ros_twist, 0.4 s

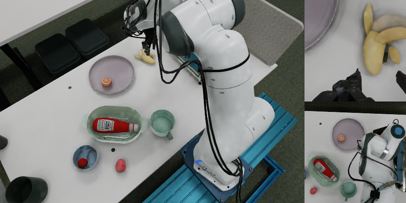R 610 -173 103, 0 0 -100, 33 -95 0, 49. Camera 7 318 1008, 35 -29 -89, -64 -77 0

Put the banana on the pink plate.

twist: {linear: {x: 0.000, y: 0.000, z: -0.001}, angular: {x: 0.00, y: 0.00, z: 0.00}}
gripper: {position: 0.050}
